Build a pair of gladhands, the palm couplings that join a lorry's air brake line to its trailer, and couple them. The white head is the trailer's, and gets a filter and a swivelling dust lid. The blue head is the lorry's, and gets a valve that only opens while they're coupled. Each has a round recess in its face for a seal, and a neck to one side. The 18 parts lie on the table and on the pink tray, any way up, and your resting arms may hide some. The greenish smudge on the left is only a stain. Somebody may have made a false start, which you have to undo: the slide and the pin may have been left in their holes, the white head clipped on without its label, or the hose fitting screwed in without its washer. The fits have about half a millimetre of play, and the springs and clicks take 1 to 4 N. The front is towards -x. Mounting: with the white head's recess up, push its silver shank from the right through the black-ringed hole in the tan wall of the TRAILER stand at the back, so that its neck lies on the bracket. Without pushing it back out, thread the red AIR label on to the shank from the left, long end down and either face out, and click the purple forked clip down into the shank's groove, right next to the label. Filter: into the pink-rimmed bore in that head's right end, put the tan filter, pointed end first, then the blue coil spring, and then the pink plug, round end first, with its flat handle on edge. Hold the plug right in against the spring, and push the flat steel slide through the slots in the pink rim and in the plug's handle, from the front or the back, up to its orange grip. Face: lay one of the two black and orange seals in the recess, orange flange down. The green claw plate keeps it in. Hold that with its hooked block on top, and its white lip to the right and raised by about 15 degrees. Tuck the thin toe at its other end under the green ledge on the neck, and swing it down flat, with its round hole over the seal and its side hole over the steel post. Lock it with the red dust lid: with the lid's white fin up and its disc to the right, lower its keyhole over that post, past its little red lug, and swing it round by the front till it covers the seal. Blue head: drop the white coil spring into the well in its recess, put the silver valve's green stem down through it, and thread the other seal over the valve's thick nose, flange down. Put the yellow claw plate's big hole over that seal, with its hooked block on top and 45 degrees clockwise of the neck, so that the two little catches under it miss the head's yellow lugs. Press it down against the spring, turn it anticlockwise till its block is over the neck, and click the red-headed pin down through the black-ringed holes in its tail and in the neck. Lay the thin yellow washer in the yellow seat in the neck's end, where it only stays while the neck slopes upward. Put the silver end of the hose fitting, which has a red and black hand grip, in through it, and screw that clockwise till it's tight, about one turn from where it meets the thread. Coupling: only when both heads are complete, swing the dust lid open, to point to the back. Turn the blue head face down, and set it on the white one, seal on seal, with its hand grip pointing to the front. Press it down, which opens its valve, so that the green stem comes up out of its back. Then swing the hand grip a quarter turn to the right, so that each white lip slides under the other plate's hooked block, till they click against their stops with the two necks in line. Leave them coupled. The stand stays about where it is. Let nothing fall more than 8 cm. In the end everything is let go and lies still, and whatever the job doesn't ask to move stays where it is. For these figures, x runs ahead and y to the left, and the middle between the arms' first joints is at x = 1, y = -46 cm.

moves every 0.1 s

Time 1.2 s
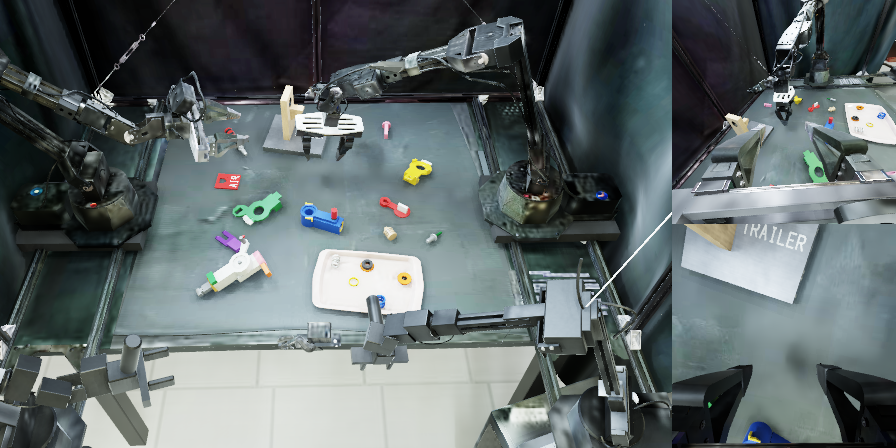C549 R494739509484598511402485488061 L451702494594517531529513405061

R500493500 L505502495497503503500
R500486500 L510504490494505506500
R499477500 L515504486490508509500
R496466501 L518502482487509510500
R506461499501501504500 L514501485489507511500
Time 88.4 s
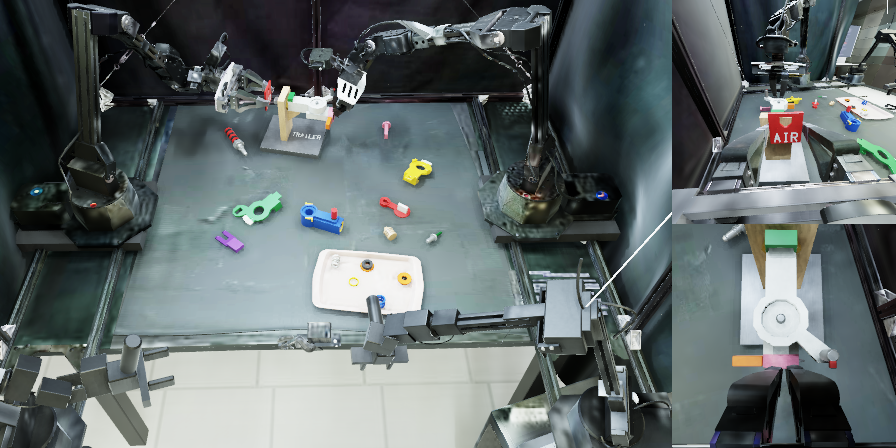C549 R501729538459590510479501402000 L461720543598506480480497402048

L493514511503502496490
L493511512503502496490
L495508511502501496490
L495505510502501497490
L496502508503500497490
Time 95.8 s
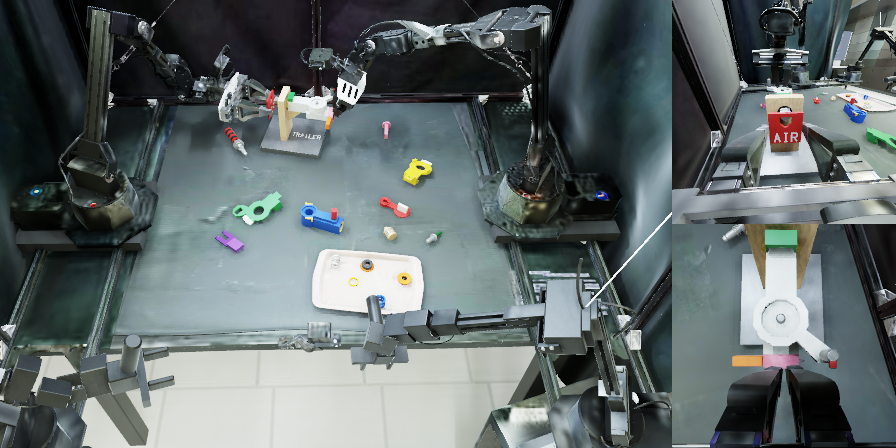C549 R501729538459590510479501402000 L462729546597501477477499403048

L506500499
L504500501
L502500501
L502500501
L502500501
L502500501
L502500501
L502500501
L501499502
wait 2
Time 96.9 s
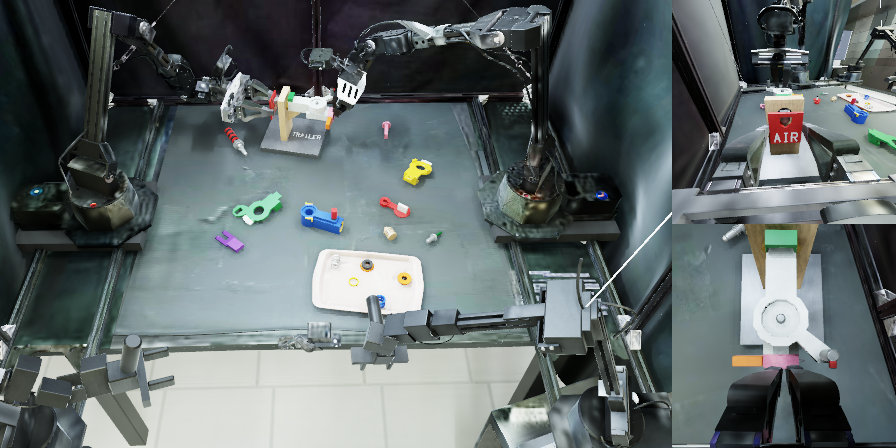C549 R501729538459590510479501402000 L463728546597502477477500403048

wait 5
L501501499
L502501499
L503501498
L504501498
L504501498500500501490
L504501498
L503500499
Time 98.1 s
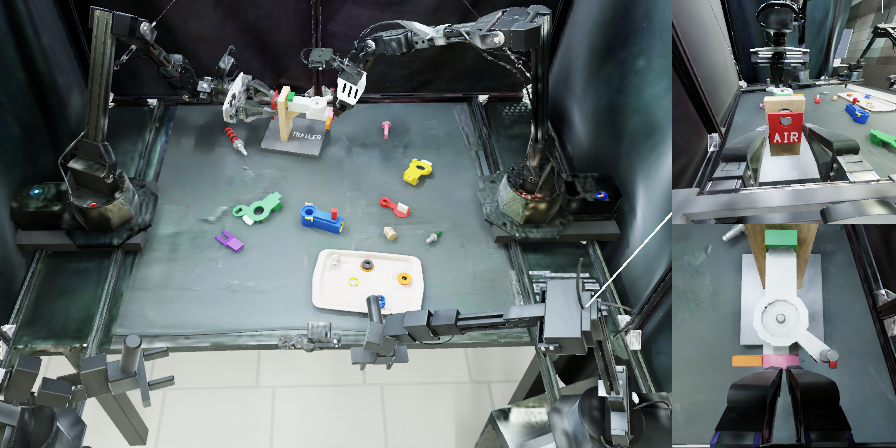C549 R501729538459590510479501402000 L464729545597502477477500403048

L502499499
L502499499
L501500498
L502499499
L502499498
L501500498
L501500498
L501500498
L502500499
L502500499
L502499499
L501499498
L501499498
L502499498
L502499499
L502499498
L501499498
L504499498
L506499498
L509499497
L510499497
L513499497
L515499497
L514499497
L506500499
L502500499
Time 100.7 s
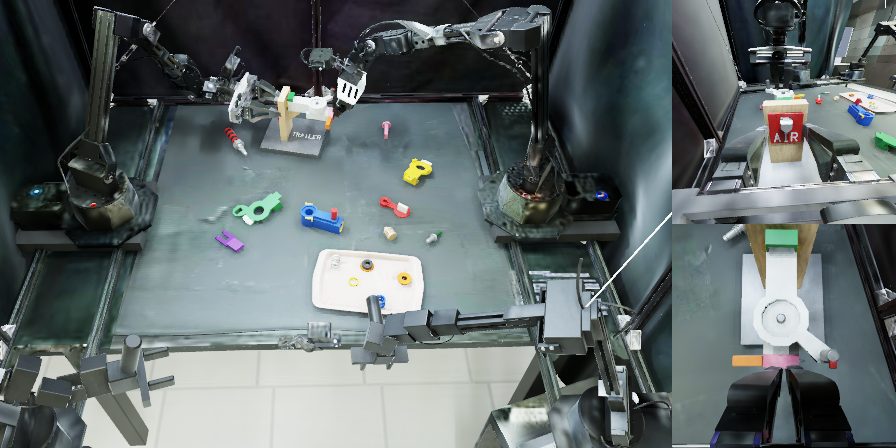C549 R501729538459590510479501402000 L468729545597503477477500403048

L502500499
L502500499
L502500499
L502500499
L502500499
L502500499
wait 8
L502500500500500500514
L502500500500500500513
L502499500500500500512
hold
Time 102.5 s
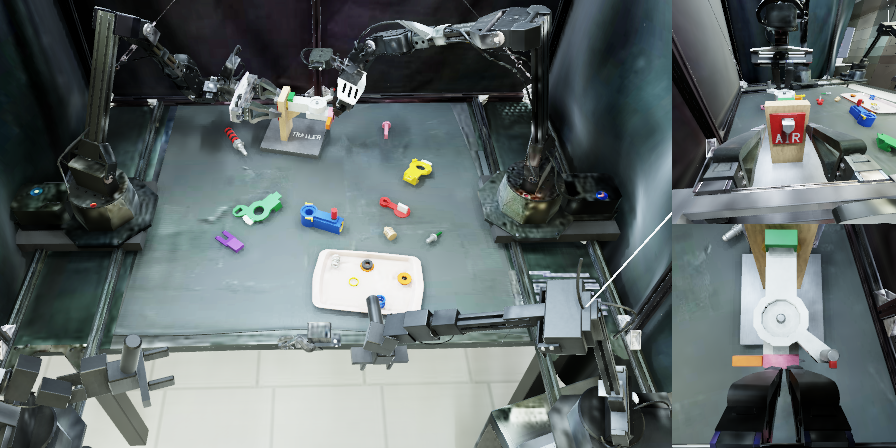C549 R501729538459590510479501402000 L468729545597503478478500402059

L501501498
L501500498
L501500498
L501500498
L501501497
L501500498
L501500498
L501500498
L500500498
L500500498
L500500498
L500500498
L500500498
L500500498
L500500498
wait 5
L496500500
L491500501
L486501503
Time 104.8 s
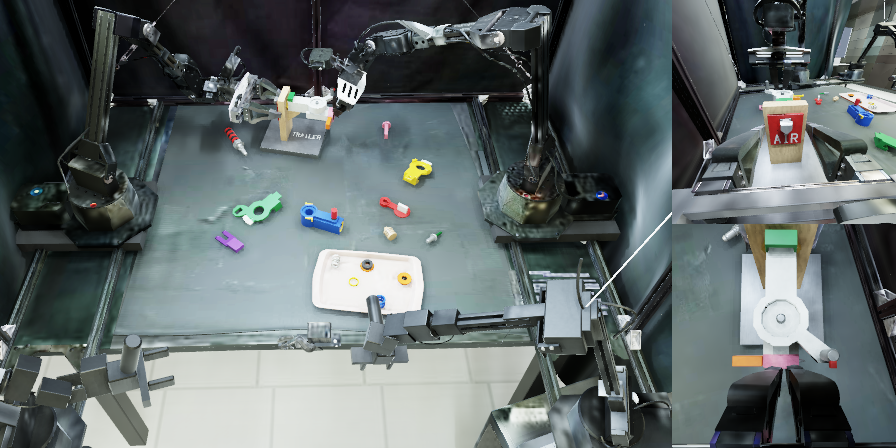C549 R501729539458590510479501402000 L468728545597503476476500403060

L482500505
L479498504
L477496506501497501500
L484481493507494503483
L492467478513492504483
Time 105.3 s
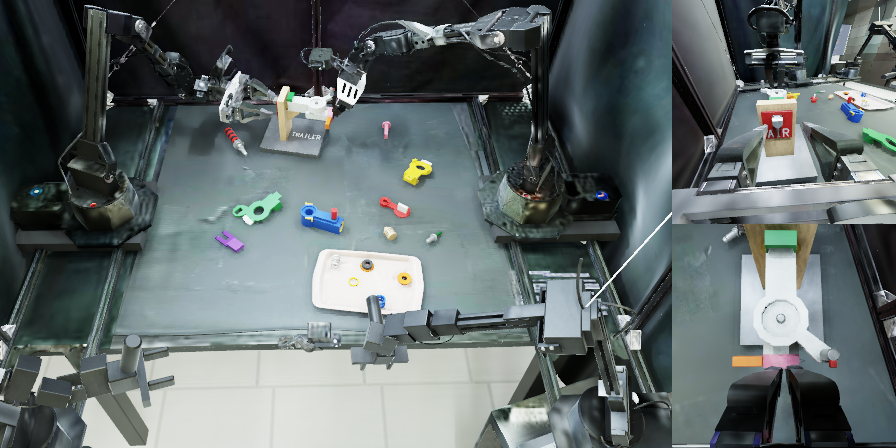C549 R501729538458590510479501402000 L463725541597506477477503403049

L500466470515491505491
L505474468514491505500
L507480469512492505500
L502489483507493504500
L498492483508492505500
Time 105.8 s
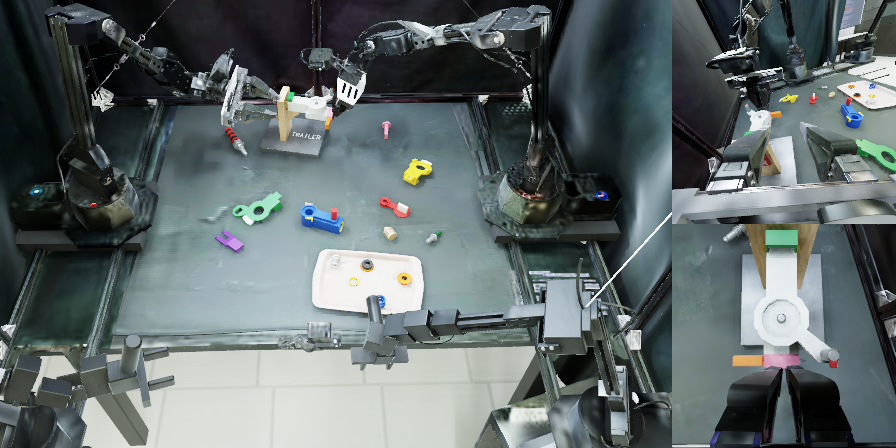C549 R501729538458590510479501402000 L466715527598515484482519404045

L495493478511490506500
L496492474511491506500
L493499471511491508500
L488503472511489510500
L487505478509490509500
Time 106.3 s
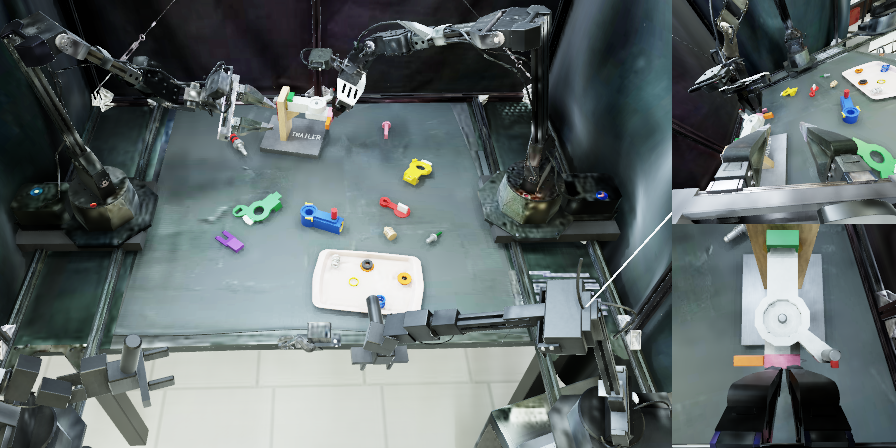C549 R501729538458590510479501402000 L465712512596527500489537408045

L483512479507490511500
L478519480507489514500
L482517485505491513500
L481522484503493515500
L478529485503493519500
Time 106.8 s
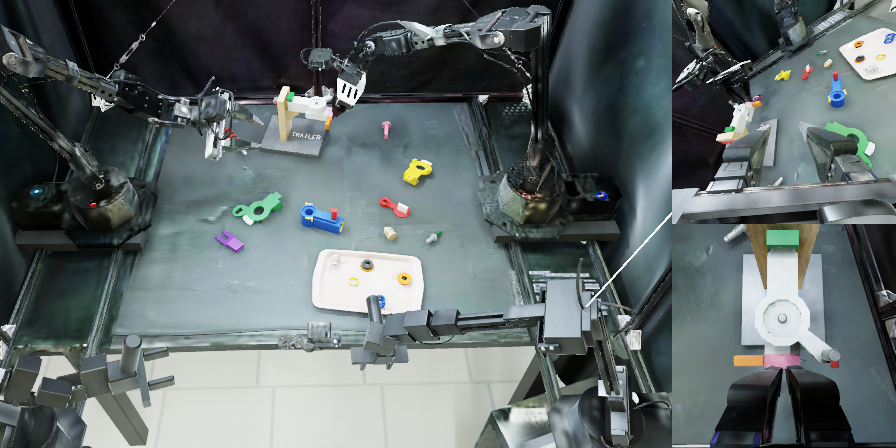C549 R501729538458590510479501402000 L459716502591540511490545411045

L483524490502494515500
L484526488500496517500
L482530488500496520500
L483532481500499523500
L484532478499500524500
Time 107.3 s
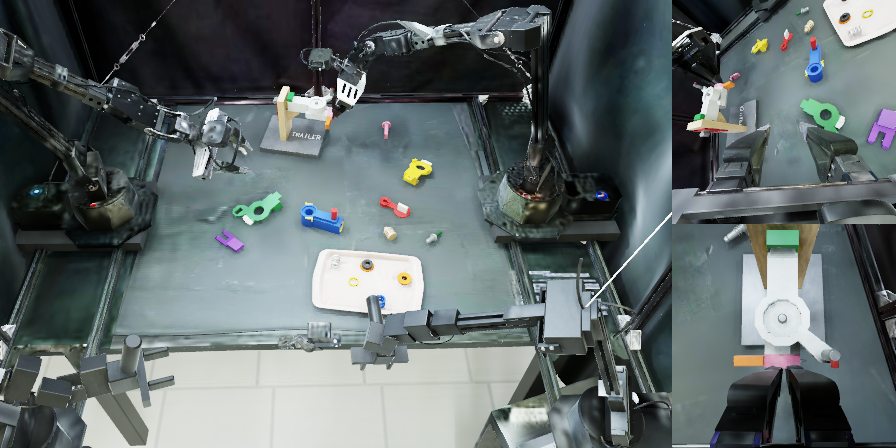C549 R501729538458590510479501402000 L452726493577563514479545413045

L488527478498502524500
L491523478498502524500
L493521475496503523500
L494518473497504523500
L494516472497505523500
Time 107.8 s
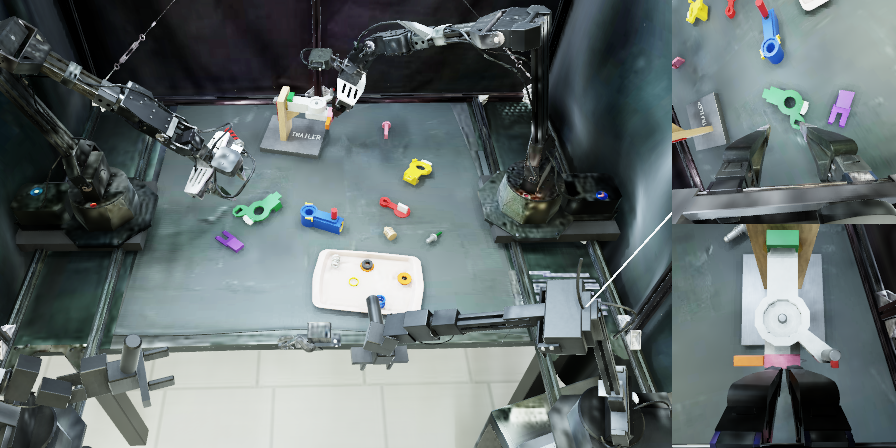C549 R501729538458590510479501402000 L447736479549587506456531416045

L495515470497506522500
L495514469496507522500
L496513467496508522500
L498511469497507519500
L501509473497506516500
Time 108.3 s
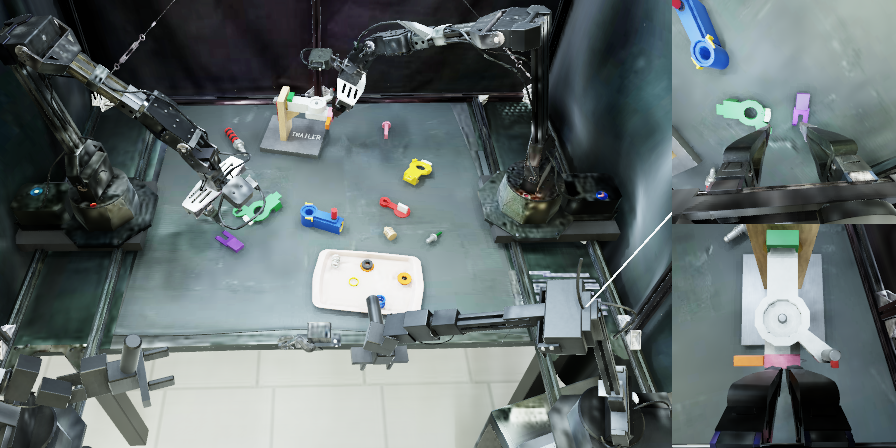C549 R501729538458590510479501402000 L444740463522598497438511422045

L502508479498505514500
L502506488499502510500
L502509493499501507500
L502511497500500505500
L503512499500500504500
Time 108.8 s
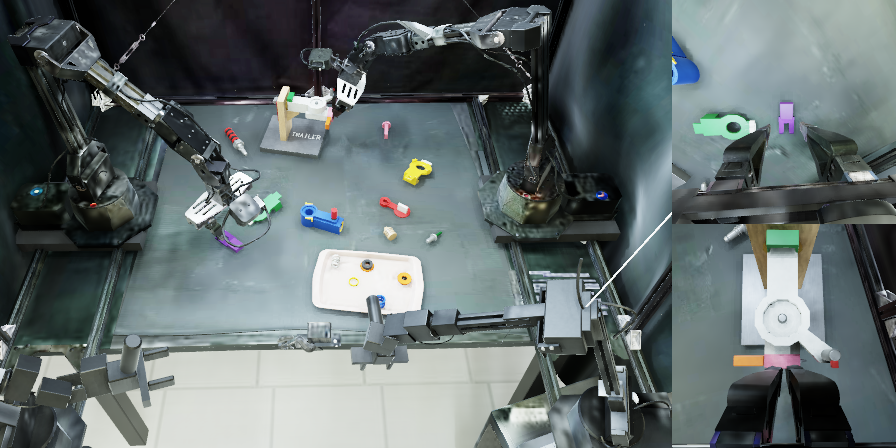C549 R501729538458590510479501402000 L444743456511599494434503425045

L504510499500500503500
L503509500500499503500
L503509500500500503500
L503509500
L503508501500499503500
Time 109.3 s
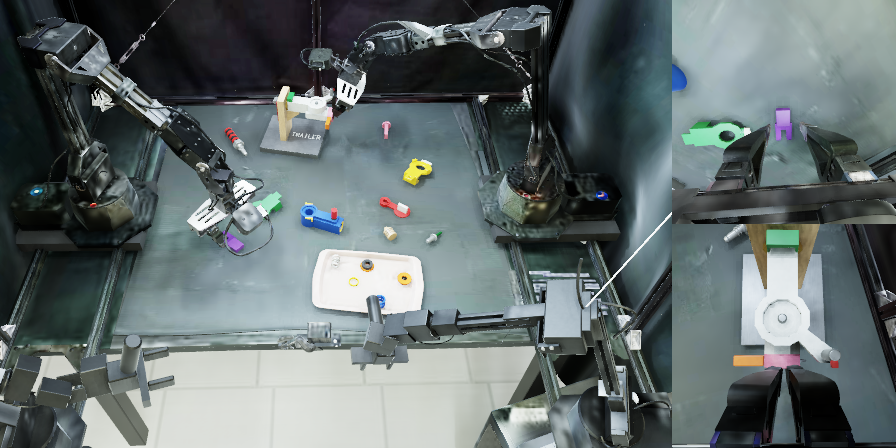C549 R501729538458590510479501402000 L445747454507600494432501426045

L504505503
L503503504
L502502505
L502501505
L501501505
L501502505
L501502505
L502501505
L502501505
L502501505
L501502505
L501502505
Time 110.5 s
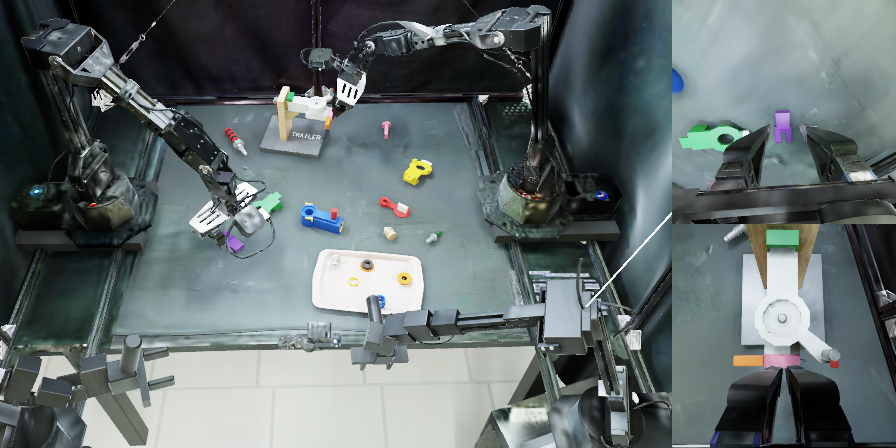C549 R501729538458590510479501402000 L445747453506600494432500426045

L501501505
L501501504
L500501503
L501500502
L501500502
L500501502
L500500502
L500500502
L500500502
L500500502
L500500502
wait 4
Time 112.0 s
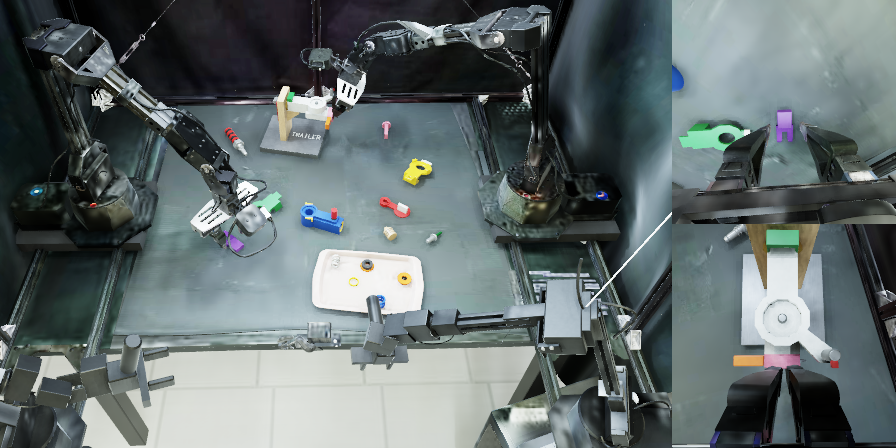C549 R501729538458590510479501402000 L445748454506600494433499426045

L502505500
L501510500
L501512500
L500512500
L499511500
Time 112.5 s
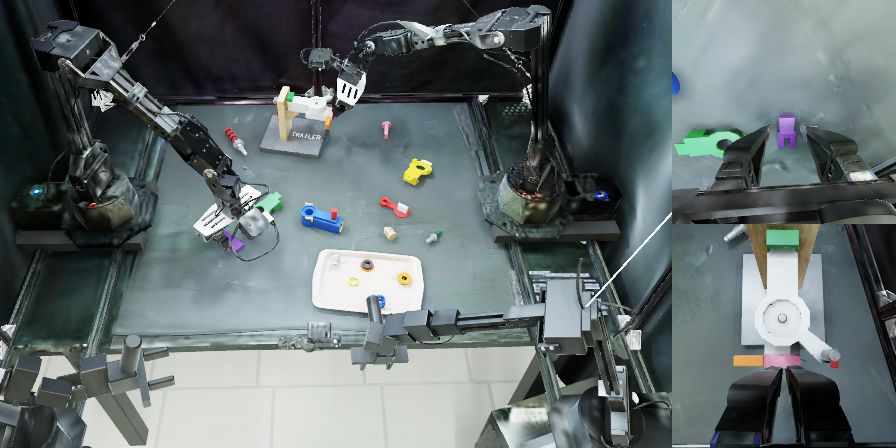C549 R501729538458590510479501402000 L447751454507600494433500426045

L498511500
L497511500
L496511501
L496509501
L495506501
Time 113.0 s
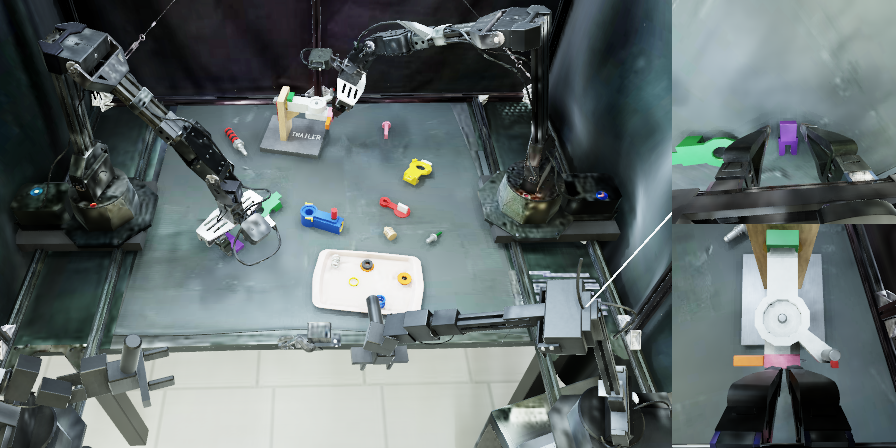C549 R501729538458590510479501402000 L447754454507600494433500426045

L495504501
L495503501
L495503501
L495503501
L497502501
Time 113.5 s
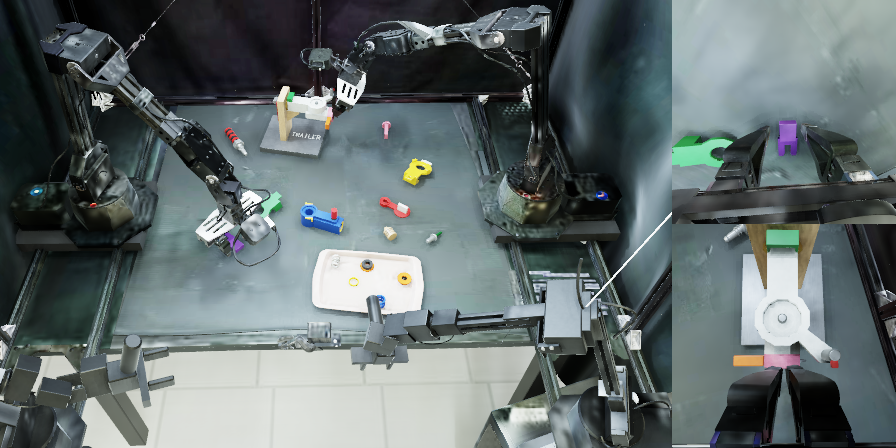C549 R501729538458590510479501402000 L447755454506600494433500426045

L497502500
L497502500
L497501501
L497501500
L497501500
L497501500
L497501500
L497501500
L498501500
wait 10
L500500501500500500460
L500500500499500500460
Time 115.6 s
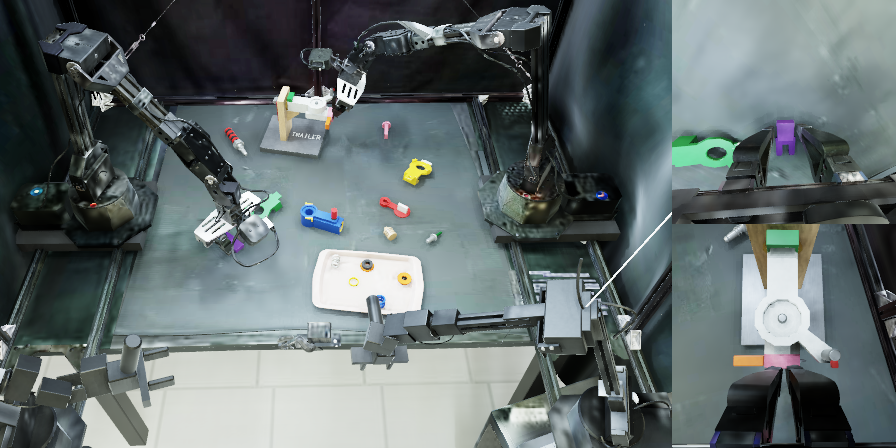C549 R501729538458590510479501402000 L446755454506600494433499426027

L500500501500501500469
L501500502500500500477
L501500502500500500477
L501500502500500500477
L501500502
L501500502
L501500502
L501500502
L501500502
L501500502
hold
hold
hold
L501500502
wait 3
L501493502
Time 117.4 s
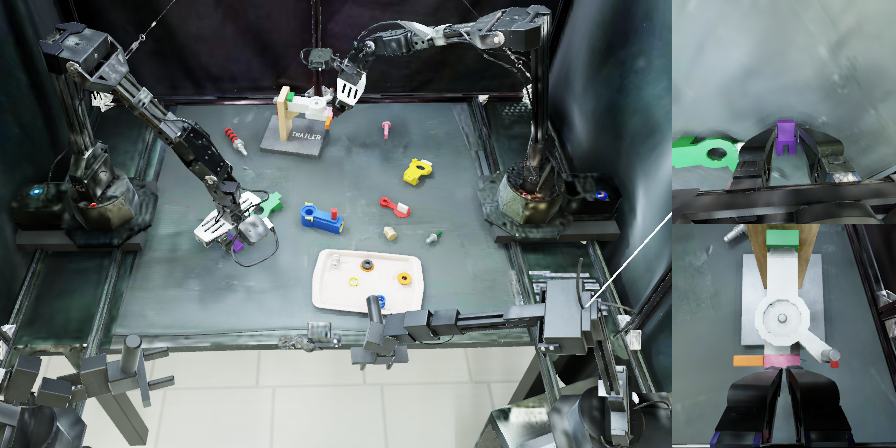C549 R501729538458590510479501402000 L446755454505600493433499426023

L500486504500499499490
L497482516502495495490
L495479526503493490490
L493482530503491489490
L496487534503490486490
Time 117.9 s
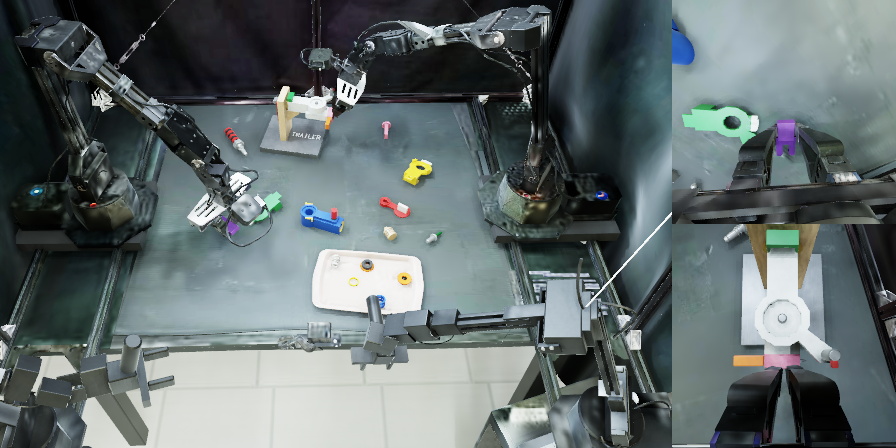C549 R501729538458590510479501402000 L443749463514599498440507420023

L498492538503489483490
L500496526502492488490
L502495526502491487490
L503494528502490484490
L506490533501489480490
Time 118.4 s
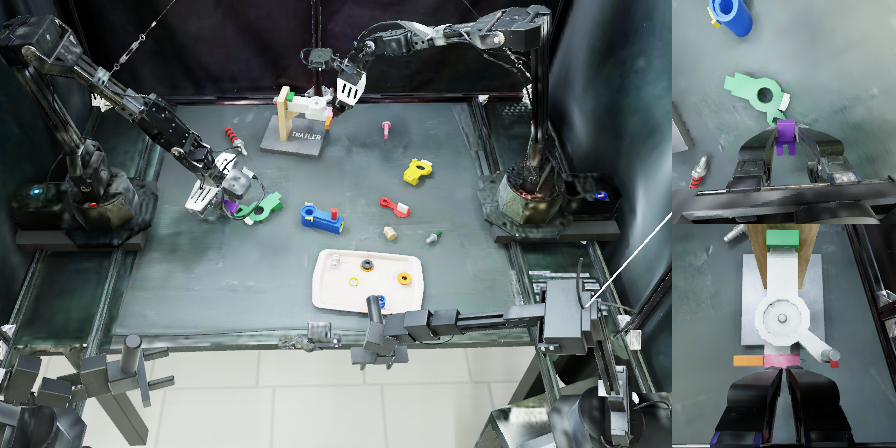C549 R501729538458590510479501402000 L443747477535593505456521412023

L507488533500490479490
L509486529499491478490
L510484526499491478490
L514480523498492477490
L516478522497493478490
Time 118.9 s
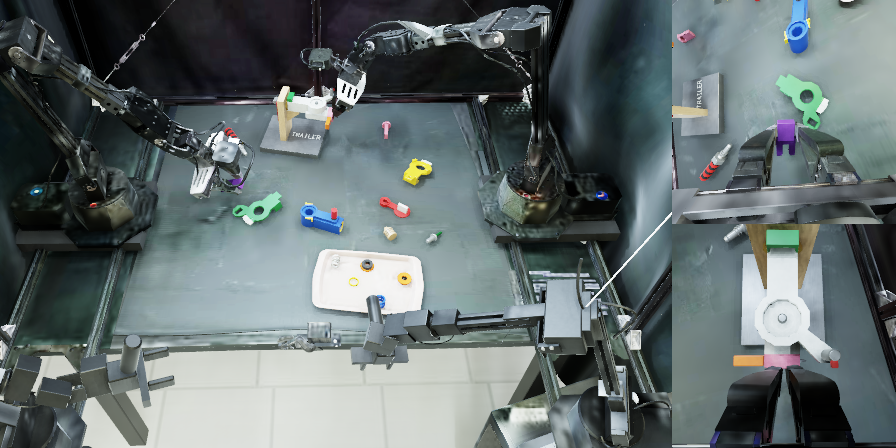C549 R501729538458590510479501402000 L446742489560580510476529407023

L519475521495494478490
L521471520495496477490
L522469519495499477490
L524467519494500477490
L526465522493502478490
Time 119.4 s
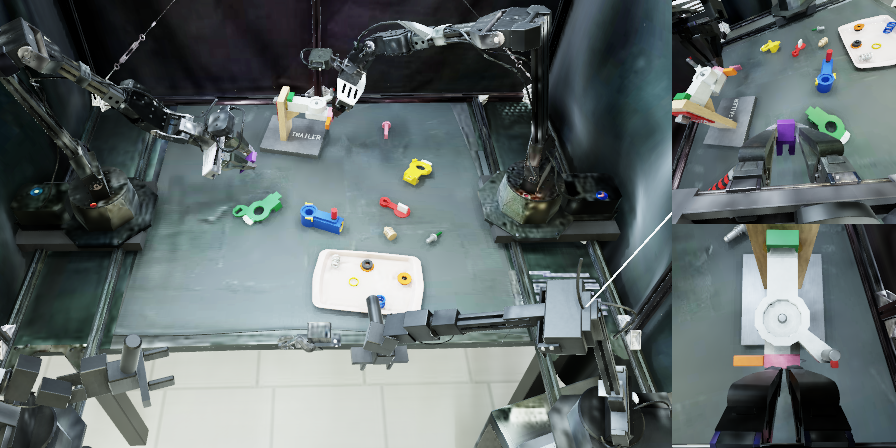C549 R501729538458590510479501402000 L456729499584554509494524403023

L530460525493503478490
L530458531492504478490
L529456535492506478490
L525457543492508479490
L521459548491509480490
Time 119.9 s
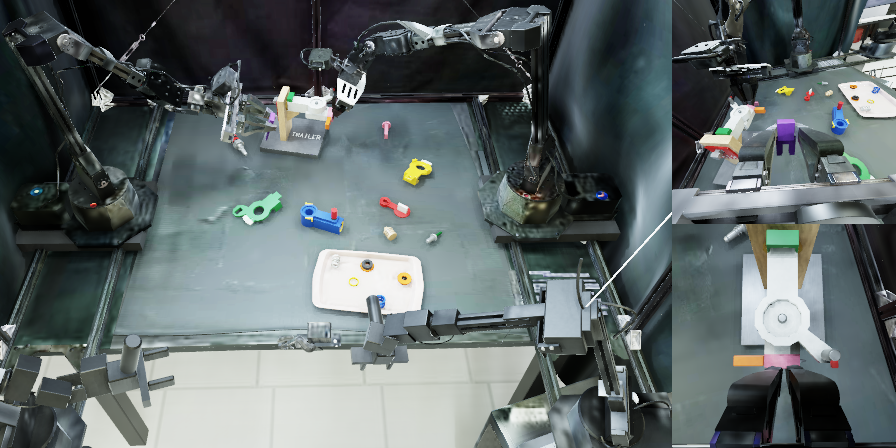C549 R501729538458590510479501402000 L467713514597525498494512401023

L513468546492510483490
L507474543494509487490
L504479540495509489490
L503484528497506492490
L501490526498506494490
